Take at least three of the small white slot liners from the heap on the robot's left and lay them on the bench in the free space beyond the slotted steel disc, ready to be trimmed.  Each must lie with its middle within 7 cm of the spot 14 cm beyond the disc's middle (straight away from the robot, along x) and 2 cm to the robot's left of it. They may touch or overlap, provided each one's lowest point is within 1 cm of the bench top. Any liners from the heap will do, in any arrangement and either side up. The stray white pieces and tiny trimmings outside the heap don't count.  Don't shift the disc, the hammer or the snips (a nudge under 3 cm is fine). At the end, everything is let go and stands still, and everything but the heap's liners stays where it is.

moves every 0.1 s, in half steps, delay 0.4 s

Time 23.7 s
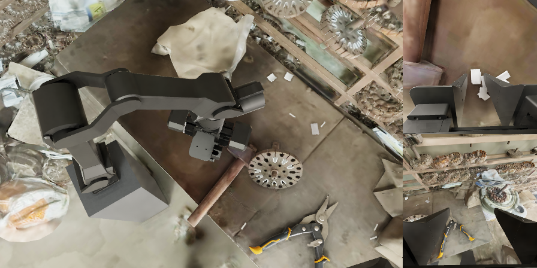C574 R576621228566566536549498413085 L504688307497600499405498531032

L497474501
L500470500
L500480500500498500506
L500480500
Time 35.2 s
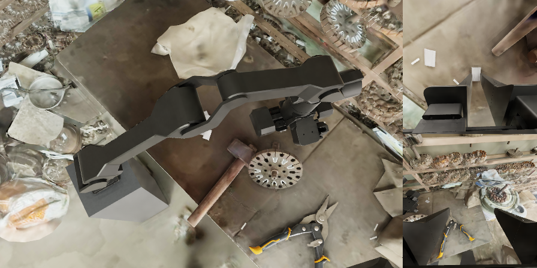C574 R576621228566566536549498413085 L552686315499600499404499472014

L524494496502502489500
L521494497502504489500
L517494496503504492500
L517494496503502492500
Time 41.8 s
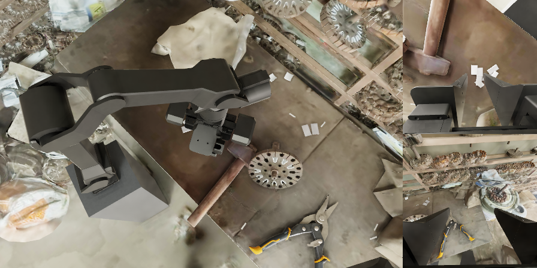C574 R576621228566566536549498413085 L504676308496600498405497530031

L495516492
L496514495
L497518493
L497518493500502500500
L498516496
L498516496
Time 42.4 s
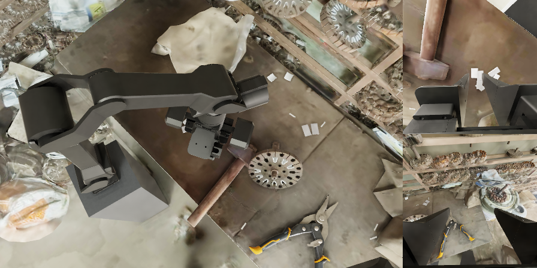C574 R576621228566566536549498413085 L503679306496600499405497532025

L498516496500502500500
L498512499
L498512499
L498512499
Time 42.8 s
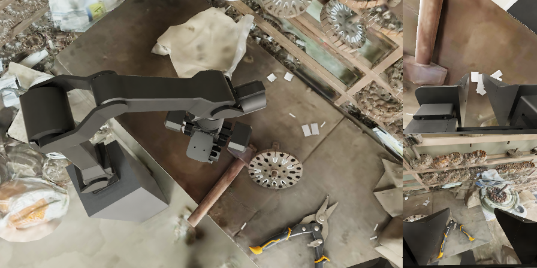C574 R576621228566566536549498413085 L503683305497600499406497533025

L498512499
L500510500
L500508500
L500510500
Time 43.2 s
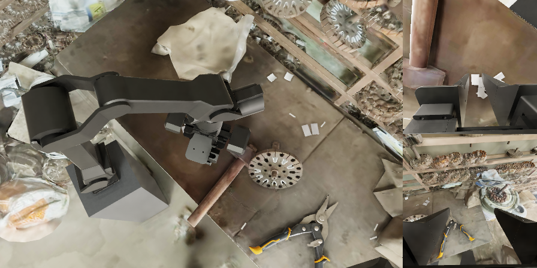C574 R576621228566566536549498413085 L503685305497600499406497534025

L498510499
L498508499
L501504503
L503500507
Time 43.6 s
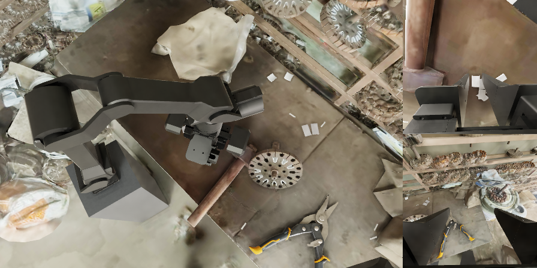C574 R576621228566566536549498413085 L503687305497600499406497534025

L503500509
L503500507
L501500506
L503500507
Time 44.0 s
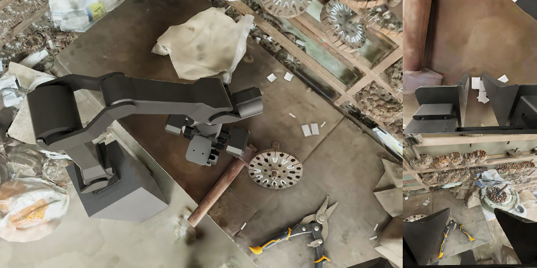C574 R576621228566566536549498413085 L503687306497600499406497534025

L502502508
L502502504
hold
L500504500
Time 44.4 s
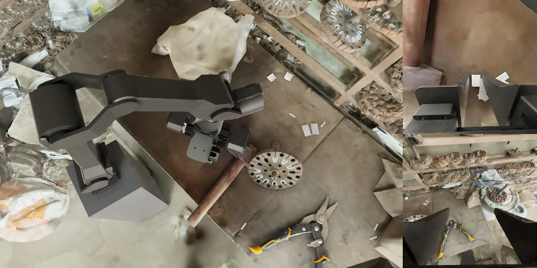C574 R576621228566566536549498413086 L503687307497600499406497534025

hold
hold
hold
hold
L500502500499500502485
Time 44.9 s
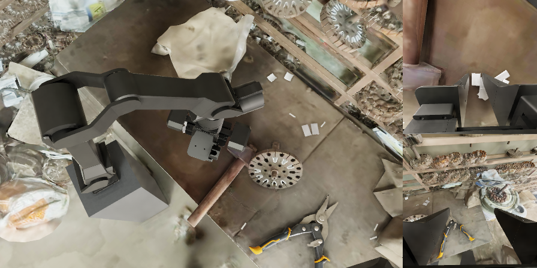C574 R576621228566566536549498413086 L503688308497600499406498534025

L500504500499500502485
L498494499500500500494
L498484499
L498476499
L501470498
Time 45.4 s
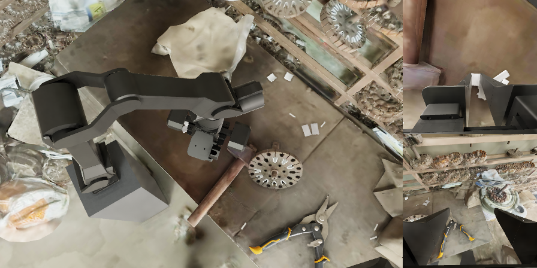C574 R576621228566566536549498413086 L503688308496600499406497534014

L503478499500500500507
L502480501500488500500
L500474500500476500500
L502472501501474498500
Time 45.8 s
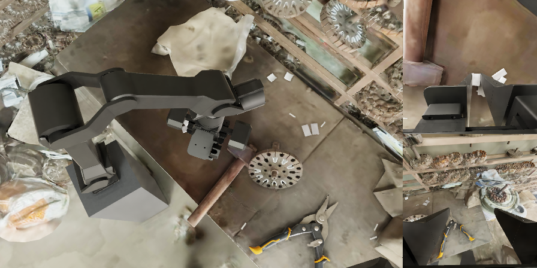C574 R576621228566566536549498413086 L503684308497600499406497534014

L500472500500474500500
L500472500500472500500
L503472499500474500500
L500486500500486500500
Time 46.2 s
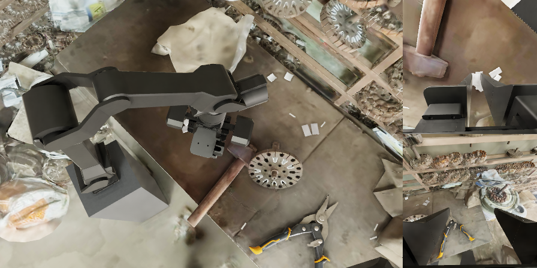C574 R576621228566566536549498413086 L503679308496600499402497522014

L502494501
hold
hold
L506498502
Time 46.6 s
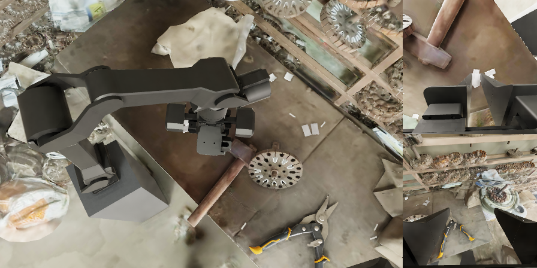C574 R576621228566566536549498413086 L504675308496600499400496506014

L524496504500500496500
L544492509502500494500
L569488511504500491500
L588486511505500489500
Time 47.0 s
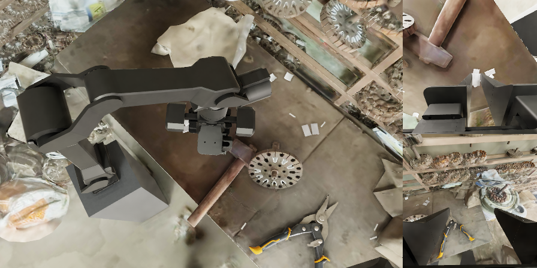C574 R576621228566566536549498413086 L504675308497600499400497507014

L602486511504500486500
L612488510504500483500
L622490507504500483500
L627494503504500483500
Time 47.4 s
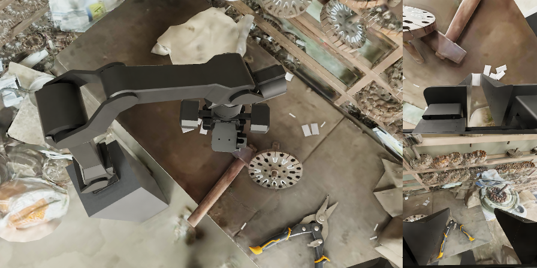C574 R576621228566566536549498413086 L517673310502600501400502508014

L625498498504500483500
L620502492502498482500
L613502487502500482500
L605506485502500482500
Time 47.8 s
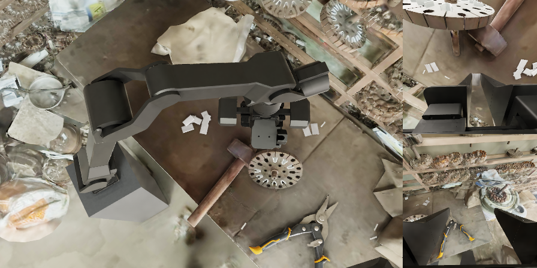C574 R576621228566566536549498413086 L541672312513599504401513508014

L592506483501500484500
L577508483500500486500
L562508485500500488500
L545506489500500493500
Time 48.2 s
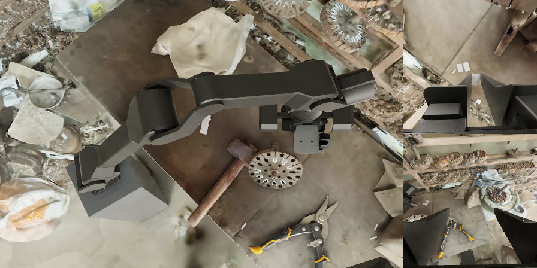C574 R576621228566566536549498413086 L564674309525597505403525509014

L526504493
L510502495
hold
hold
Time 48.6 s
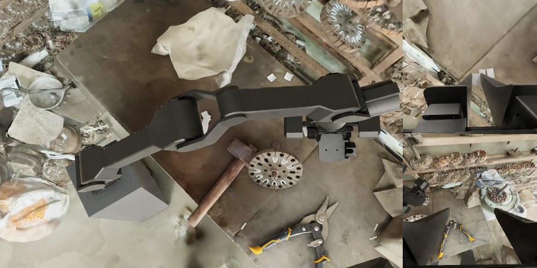C574 R576621228566566536549498413086 L577676306533594506406532509014

hold
hold
L499522502
L499562502500500504500
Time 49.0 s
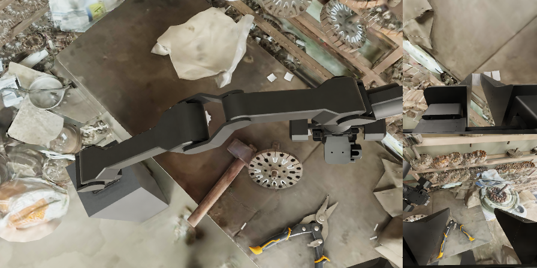C574 R576621228566566536549498413086 L578676306533594505406532508014

L498574499498500506500
L498544499
L500510500
hold
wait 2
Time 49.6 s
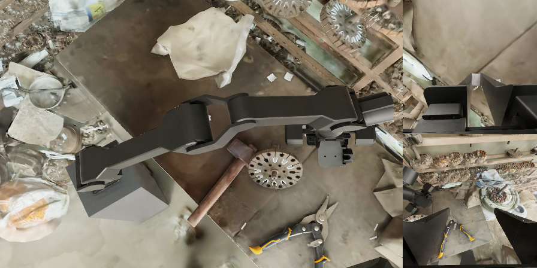C574 R576621228566566536549498413086 L577687306530595505405530508014

hold
L498498499500500500514
L497496501500500500512
L494486498500500500506
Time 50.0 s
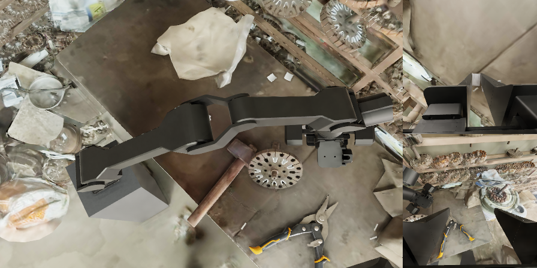C574 R576621228566566536549498413086 L578686306530595505405530508014

L491476499
L488470497
L489470498
L491472496
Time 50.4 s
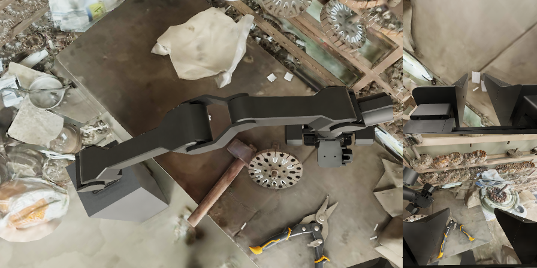C574 R576621228566566536549498413086 L577686306530595505405530508025

L489472498
L489470498
L494482498
L497492501
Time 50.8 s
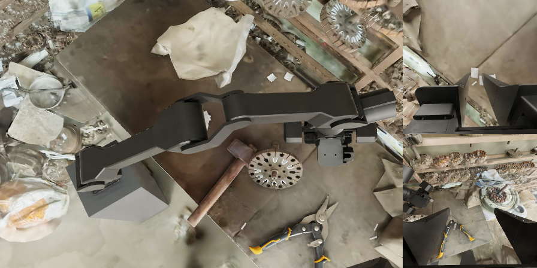C574 R576621228566566536549498413086 L575680305530595505405530508025

hold
hold
hold
hold
